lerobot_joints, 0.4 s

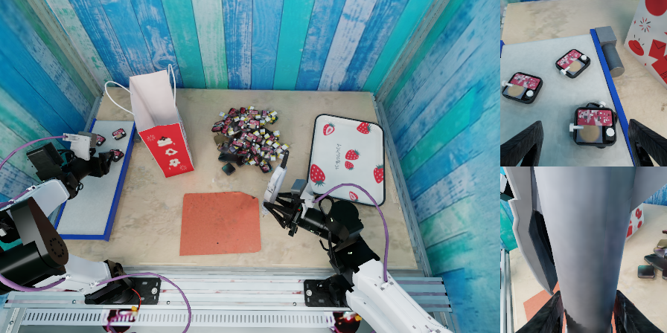R joints 25 41 11 23 -37 9, 205 -100 192, 47 88 -11, 85 -48 -23, 32. L joints 30 90 45 6 33 24, 393 427 101, 83 -15 -54, -17 -99 1, 61. Camera -45 -38 839, 47 -1 -88, 1 -100 2
{"right_j1.pos": 24.8, "right_j2.pos": 41.4, "right_j3.pos": 11.3, "right_j4.pos": 22.8, "right_j5.pos": -36.8, "right_j6.pos": 8.7, "right_grip.pos": 35, "left_j1.pos": 29.8, "left_j2.pos": 90.4, "left_j3.pos": 44.6, "left_j4.pos": 6.0, "left_j5.pos": 32.8, "left_j6.pos": 24.2, "left_grip.pos": 68}

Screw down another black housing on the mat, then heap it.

{"right_j1.pos": 24.8, "right_j2.pos": 41.4, "right_j3.pos": 11.3, "right_j4.pos": 22.8, "right_j5.pos": -36.8, "right_j6.pos": 8.7, "right_grip.pos": 0, "left_j1.pos": 29.8, "left_j2.pos": 92.0, "left_j3.pos": 44.8, "left_j4.pos": 8.7, "left_j5.pos": 35.7, "left_j6.pos": 24.7, "left_grip.pos": 68}
